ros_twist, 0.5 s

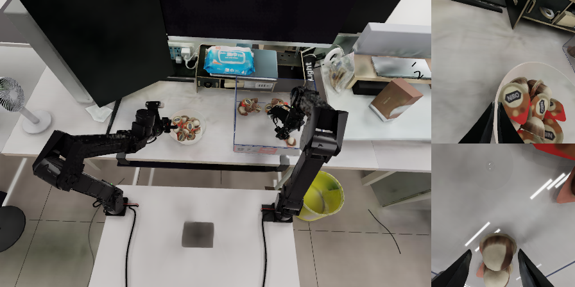R 327 -350 21, -3 0 -100, 69 -73 -2, 53. L 346 148 57, 73 -35 -59, -19 -93 32, 5. Camera -177 -49 890, 46 0 -89, 4 -100 2

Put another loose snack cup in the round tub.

right_twist: {linear: {x: -0.002, y: 0.001, z: 0.002}, angular: {x: 0.00, y: 0.00, z: -0.01}}
right_gripper: {position: 0.012}
left_twist: {linear: {x: 0.000, y: 0.000, z: 0.000}, angular: {x: 0.00, y: 0.00, z: 0.00}}
left_gripper: {position: 0.000}
